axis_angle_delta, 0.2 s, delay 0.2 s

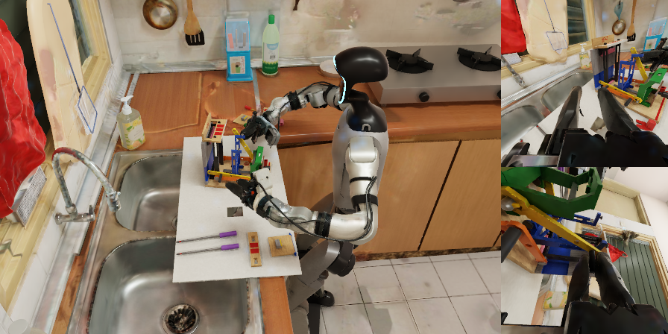R 351 -72 118, 44 89 14, -22 -4 97, 8. L 323 186 141, 78 -62 -5, -62 -77 -18, 23. Camera 143 1033 919, 12 -76 -64, -99 -16 0

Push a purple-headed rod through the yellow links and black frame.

right position: 0.6 -0.1 -0.2; rotation: -0.03 0.97 -0.26 2.7; gripper: 0.0
left position: 0.0 0.0 0.0; gripper: 2.3
